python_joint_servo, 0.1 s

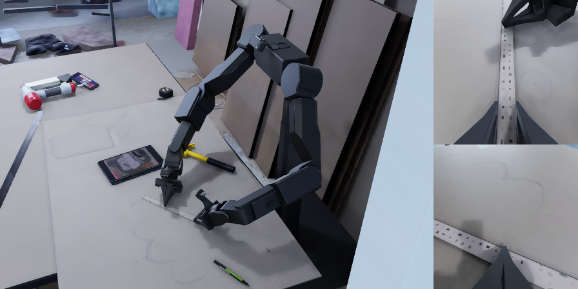R joints -55 -11 90 -29 -59 14 1, 555 208 20, 43 77 -47, 87 -49 0, 0. L joints 20 -41 -13 61 26 -60 -17, 462 331 20, 49 -63 -61, -79 -61 0, 21. Camera 832 1541 1220, -28 -77 -56, -94 34 0
right.servo_j([-0.963, -0.185, 1.567, -0.511, -1.029, 0.243, 0.019])
right.gripper.move(0.000)
left.servo_j([0.350, -0.722, -0.231, 1.072, 0.453, -1.050, -0.303])
left.gripper.move(0.021)

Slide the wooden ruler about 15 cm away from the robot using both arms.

right.servo_j([-0.965, -0.191, 1.561, -0.498, -1.031, 0.245, 0.013])
left.servo_j([0.350, -0.730, -0.225, 1.083, 0.453, -1.045, -0.299])
left.gripper.move(0.000)
